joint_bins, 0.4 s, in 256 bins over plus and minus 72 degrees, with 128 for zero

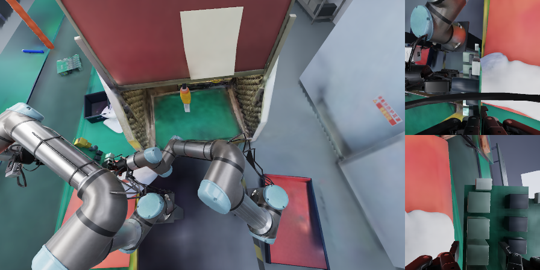R joints 150 -52 90 -191 -57 84, 168 538 244, -9 92 -39, 13 40 91, 56. L joints 143 -94 84 -62 -108 50, 183 634 389, 7 -43 -90, -10 90 -43, 4. Camera -94 49 1081, 47 -2 -88, -6 -100 -1

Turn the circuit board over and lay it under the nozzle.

128 128 128 128 128 128 151 128 128 128 128 128 128 0
